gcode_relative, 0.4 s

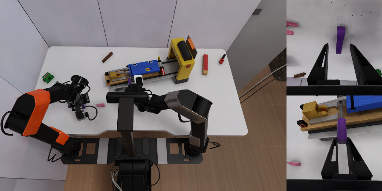R 286 9 99, 80 33 -50, 22 -94 -26, 15. L 219 277 32, 26 7 -96, -30 95 -1, 38. Camera -178 -37 896, 46 -2 -89, -1 -100 2

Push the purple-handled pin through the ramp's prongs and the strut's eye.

T1 G91 G1 X0.0 Y0.0 Z0.0 A0.0 B0.0 C0.0 S0.0
T2 G91 G1 X3.4 Y2.0 Z-11.3 A-0.1 B-0.2 C-0.3 S29.8
